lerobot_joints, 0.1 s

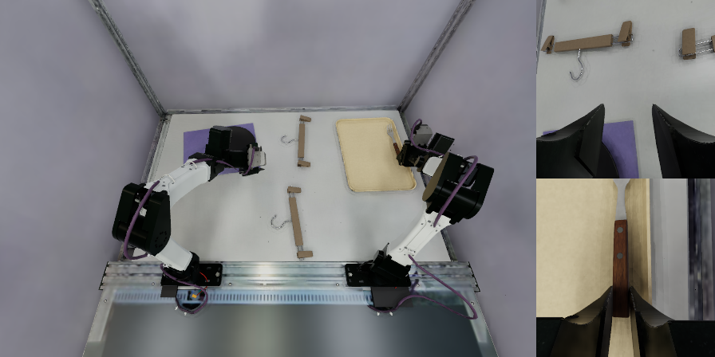R joints -30 114 64 11 -26 -18, 455 -494 30, 81 3 -59, 2 -100 -2, 16. L joints -20 93 59 -7 46 61, 362 70 141, 24 -86 -45, -91 -4 -42, 49. Camera -109 21 864, 49 3 -87, 1 -100 -3
{"right_j1.pos": -30.1, "right_j2.pos": 114.3, "right_j3.pos": 63.9, "right_j4.pos": 11.2, "right_j5.pos": -25.6, "right_j6.pos": -17.9, "right_grip.pos": 18, "left_j1.pos": -19.6, "left_j2.pos": 92.6, "left_j3.pos": 58.6, "left_j4.pos": -6.9, "left_j5.pos": 46.2, "left_j6.pos": 61.2, "left_grip.pos": 53}

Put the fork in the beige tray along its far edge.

{"right_j1.pos": -29.9, "right_j2.pos": 116.6, "right_j3.pos": 63.2, "right_j4.pos": 16.0, "right_j5.pos": -25.3, "right_j6.pos": -17.3, "right_grip.pos": 0, "left_j1.pos": -19.6, "left_j2.pos": 92.6, "left_j3.pos": 58.6, "left_j4.pos": -6.9, "left_j5.pos": 46.2, "left_j6.pos": 61.2, "left_grip.pos": 54}
